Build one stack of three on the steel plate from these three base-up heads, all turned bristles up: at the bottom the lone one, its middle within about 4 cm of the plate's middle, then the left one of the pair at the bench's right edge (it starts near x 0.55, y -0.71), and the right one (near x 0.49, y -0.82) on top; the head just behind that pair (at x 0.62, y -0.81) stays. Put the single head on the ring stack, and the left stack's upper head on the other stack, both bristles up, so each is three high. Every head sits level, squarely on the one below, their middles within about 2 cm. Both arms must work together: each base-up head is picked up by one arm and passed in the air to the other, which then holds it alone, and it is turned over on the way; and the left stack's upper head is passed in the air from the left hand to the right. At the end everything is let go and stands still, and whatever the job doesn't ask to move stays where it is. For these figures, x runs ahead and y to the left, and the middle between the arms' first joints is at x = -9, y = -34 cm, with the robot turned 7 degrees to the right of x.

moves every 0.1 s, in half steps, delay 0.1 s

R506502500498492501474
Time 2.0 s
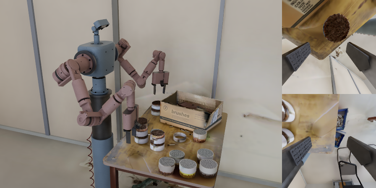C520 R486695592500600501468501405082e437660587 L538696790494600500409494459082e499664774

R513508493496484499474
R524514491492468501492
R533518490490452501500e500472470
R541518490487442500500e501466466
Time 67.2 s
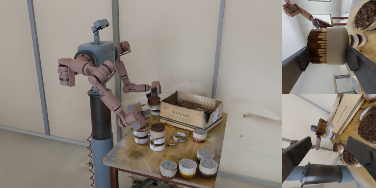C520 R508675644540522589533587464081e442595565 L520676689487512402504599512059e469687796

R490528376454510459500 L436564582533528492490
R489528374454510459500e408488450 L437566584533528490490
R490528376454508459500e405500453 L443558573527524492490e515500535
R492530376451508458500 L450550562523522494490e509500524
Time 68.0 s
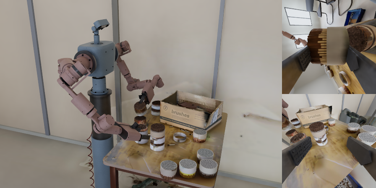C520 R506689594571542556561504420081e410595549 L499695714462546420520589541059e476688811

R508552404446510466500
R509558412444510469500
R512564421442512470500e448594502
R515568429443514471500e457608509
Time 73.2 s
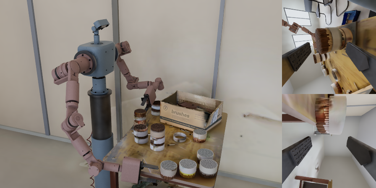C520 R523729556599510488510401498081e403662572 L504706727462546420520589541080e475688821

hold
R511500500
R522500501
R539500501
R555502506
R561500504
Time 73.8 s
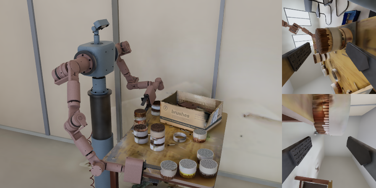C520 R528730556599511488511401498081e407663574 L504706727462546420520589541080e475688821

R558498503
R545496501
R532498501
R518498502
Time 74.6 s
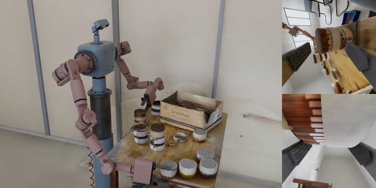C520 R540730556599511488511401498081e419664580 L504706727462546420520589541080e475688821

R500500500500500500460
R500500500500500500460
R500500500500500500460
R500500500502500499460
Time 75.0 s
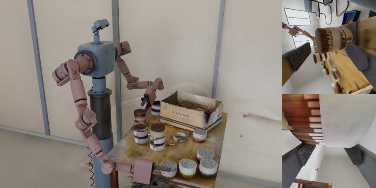C520 R539730556599511488511401499063e419664580 L504706727462546420520589541080e475688821

R500500500502500499460
hold
hold
hold
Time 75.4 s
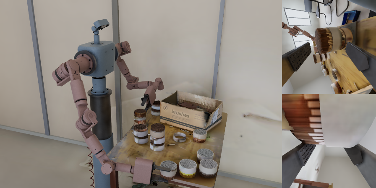C520 R539730556599511488511401498063e419663579 L504706727462546420520589541080e475688821

hold
R499482498
R499464498
R493446498506500504490
R492432507511498507490
R490442531531496515490
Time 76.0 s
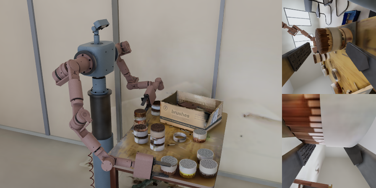C520 R540722558599513490513401496063e412658571 L504706727462546420520589541080e475688821

R489456559546492522490
R488458572554490527490
R489456576558488530490
R491454575558488530490
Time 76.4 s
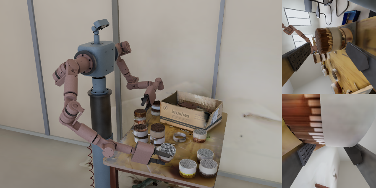C520 R537713572595532504531414460063e406642559 L504706727462546420520589541080e475688821

R493448577554486527490
R497444580552486528490
R497444588551486529490
R496446595549486531490
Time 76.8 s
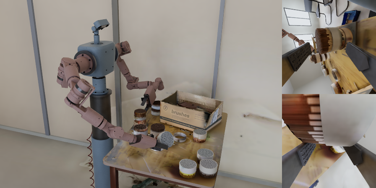C520 R534705589584545529551450430063e419615554 L504706727462546420520589541080e475688821

R488454598550488533490
R489452601550490533490e566432536
R486458603551490535490e558454539
R486456603551490535490
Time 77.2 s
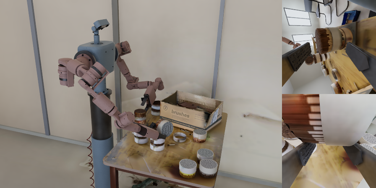C520 R531695610570548553562498421062e435597560 L504706727462546420520589541080e475688821

R484458605549492538490
R483462606548494538490 L505486496497496499500
R483462606550494539490 L512472492493492498500
R483462606551494541490 L526446484483484500500
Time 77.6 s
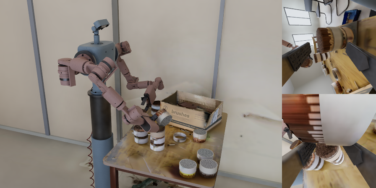C520 R528686632554541574558546433062e446593568 L504704727463545419520589540080e474688821

R480464605549496542490 L537424478477478500500
R481464607549496542490e526530525 L545410460472474504500
R481464607550494544490e524540525 L552404443468472505500
R481462607547496543490 L555412427469474507500
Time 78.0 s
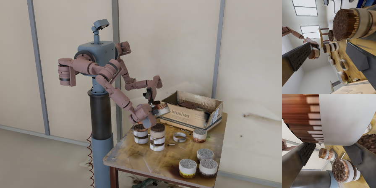C520 R524678654540525588536584460062e453597575 L513688720477529407513596527080e470689817

R479464607547496543490 L555420417469474509500e474500409
R481468596541496537490 L548434415472478510500e473494406
R483472583534496530490 L543446417474482511500
R490480556524498521490 L530464441482488509500
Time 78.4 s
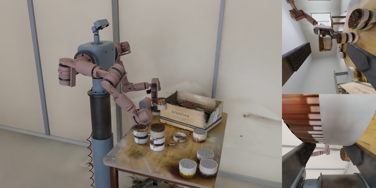C520 R520670674533506594508599490062e458605581 L524672704493507400503600507080e465689802

R493488539515498514490 L518476462489492504500
R496496518506500506490 L508490482496496501500
R499498504e494506494 L502496495
hold
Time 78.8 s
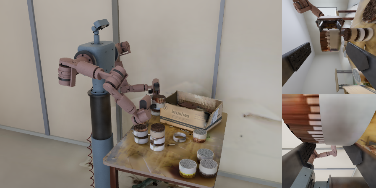C520 R519668682532500595499600500062e460609584 L528667697499500400500600500080e463687794

hold
hold
hold
L501504485
L504506469
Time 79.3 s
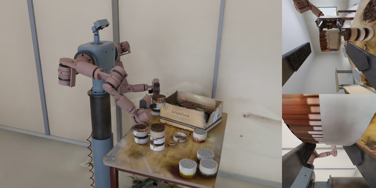C520 R519668682532500595500600500062e459609583 L528667696499500400500600500080e464687793

L504508446
L505510430
L502504440
L501498455
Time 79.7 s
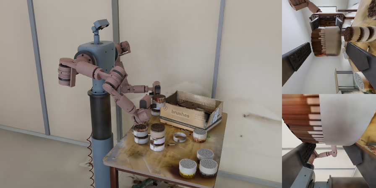C520 R519668682532500595500600500062e459609583 L529670686499500400500600500080e465686788

L500498477
L497498492e505502507
Le504504511
hold
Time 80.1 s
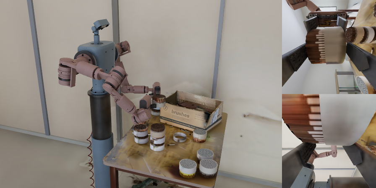C520 R519668682532500595500600500062e459609583 L529670681498500400500600500080e465685786

hold
hold
L500500500498500501460
L500500500500500500460
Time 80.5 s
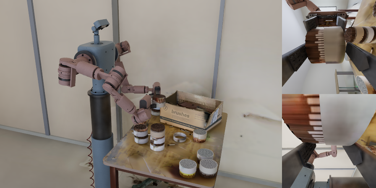C520 R519668682532500595500600500062e459609583 L529669681498500400500600500071e466685787

L500500500500500500460
L500502500500500500460
L500500500500500500460
hold
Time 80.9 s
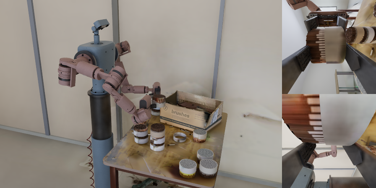C520 R519668682532500595500600500062e459609583 L529669681498500400500600500061e466685787

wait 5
R500500500500500500521
R500500500500500500521
R500500500500500500514
hold
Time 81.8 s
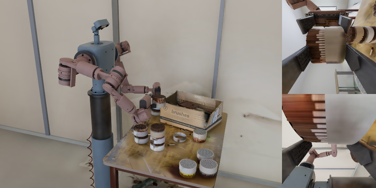C520 R519668682532500595500600500081e459609583 L529670681499500400500600500061e466685787

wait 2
R487502488
R473502478
R461500463495500493500
R455500452493502486500
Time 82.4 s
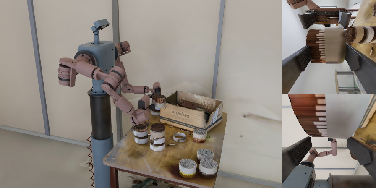C520 R515668679532500595501600500081e457609580 L529670681499500400500600500061e466685787

R478498461486504467500 Le509504518
R500498477477506449500 Le509506520
R508498482474506439500 L493506511504504499490
R511498483473506437500e465510468 L485506518508508497490
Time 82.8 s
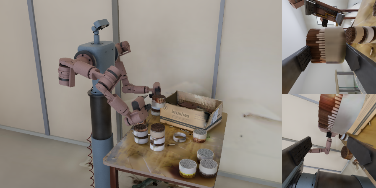C520 R511667672535502594532594486081e451607573 L529670681498500400500600500061e467686790

R511498483473506437500e463516467 L469512539515518495490
R513496483473508435500 L456516554519524493490
R511498483471508436500 L444522571526530491490
R511498483471506436500 L434526583532536489490
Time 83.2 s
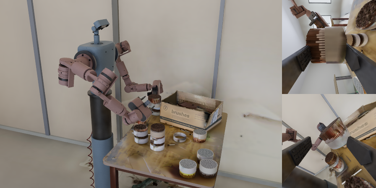C520 R513667669541503591571561466081e445609568 L521672690484512402504599511061e474686796

R511498483469506437500 L433528587534540488490
R511498483470506439500 L433524587532540489490
R511498483468504439500 L444520575526532489490
R511500483468504439500 L453518564522528490490e534486505
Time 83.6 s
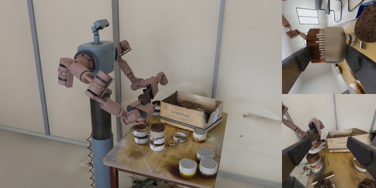C520 R516666666546503589588510454081e439612564 L505678708459535416518593531061e486684805

R511498483466506440500e461530480 L467512544517520494490e522490496
R509498484466506440500e458532479 L480506526511512496490
R510498481465506438500 L491502512504504499490
R511500483464506441500
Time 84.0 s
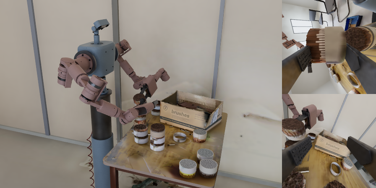C520 R518666663551503586578456456081e432617560 L499680716451546426526589538061e491682806

R512500485464506441500
R510498486464506441500
R509498484462506441500
R509500484462506441500
